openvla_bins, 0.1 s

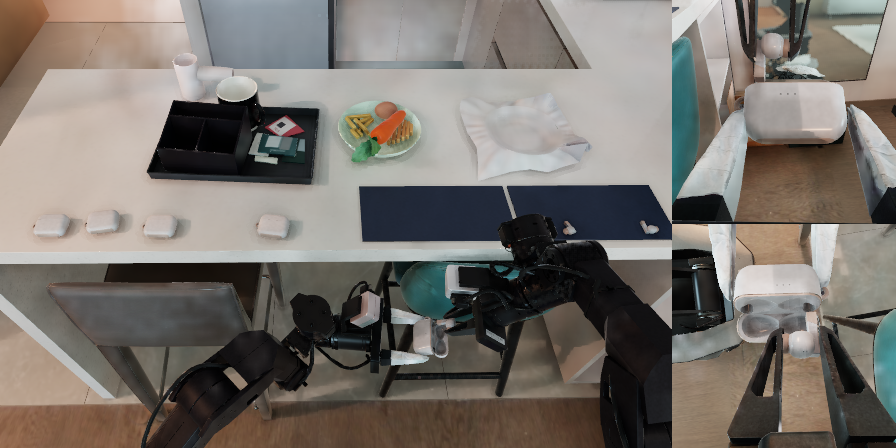R 184 159 750, -61 44 66, 11 -78 62, 23. L 139 186 771, 99 4 -11, -10 77 -63, 60. Camera 749, 1 -62 -79

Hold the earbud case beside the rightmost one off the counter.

128 128 128 128 128 128 0 128 128 128 128 128 128 49
